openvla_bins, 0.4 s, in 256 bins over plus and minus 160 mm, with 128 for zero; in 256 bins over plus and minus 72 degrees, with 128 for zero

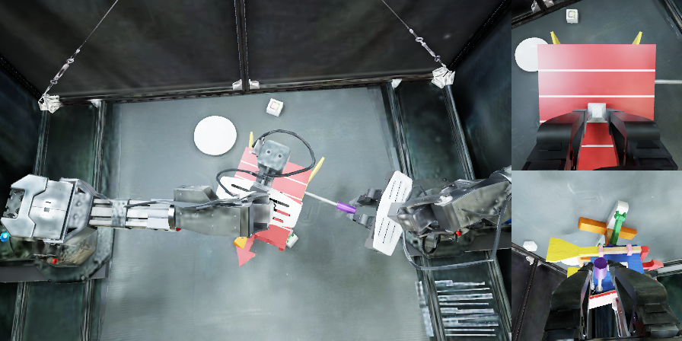R 200 81 754, -41 10 91, -38 89 -26, 16. L 17 52 747, 18 -11 98, 93 34 -13, 20. Camera 981, -1 -32 -95

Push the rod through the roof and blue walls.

120 125 129 128 128 128 0 128 128 128 128 128 128 1
